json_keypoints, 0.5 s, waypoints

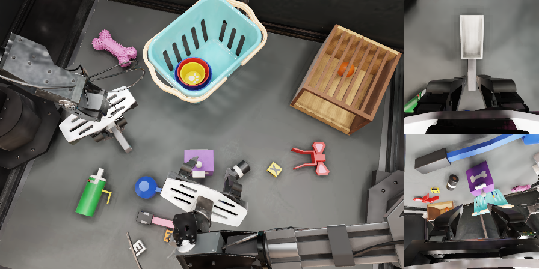R -6 -17 113, 70 3 -71, 12 98 16, 70. L 30 216 59, 0 0 -100, 75 -66 0, 27. Camera -115 -29 700, 28 8 -96, 24 -97 -1
{"right": {"points": [-90.0, -20.1, 198.6, -11.3, -60.6, 106.0, -0.3, 27.4, 120.4]}, "left": {"points": [30.0, 216.5, 179.5, 47.6, 200.8, 59.5, 12.6, 231.5, 59.4]}}

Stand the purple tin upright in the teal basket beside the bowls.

{"right": {"points": [-25.9, -15.5, 236.0, -25.8, -52.7, 113.1, 42.0, 5.9, 129.1]}, "left": {"points": [30.1, 216.5, 179.3, 47.7, 200.8, 59.4, 12.6, 231.5, 59.2]}}
